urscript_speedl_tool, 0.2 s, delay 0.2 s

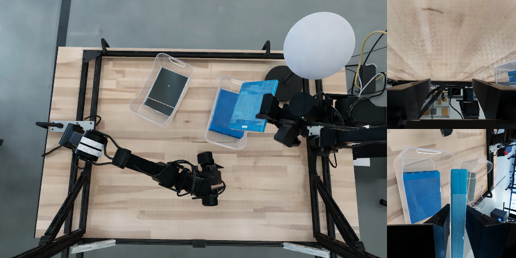R 207 757 189, -66 74 15, -70 -67 23, 14. L 106 963 10, 80 59 8, -10 0 99, 63. Camera 1012, 0 98 20, 100 0 0

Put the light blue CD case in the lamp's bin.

speedl(in_tool([-0.007, -0.065, 0.124, 0.02, 0.01, 0.00]), a=5) # right
rq_move(255) # right
speedl(in_tool([-0.003, 0.003, -0.008, -0.01, -0.02, -0.01]), a=5) # left
rq_move(39) # left
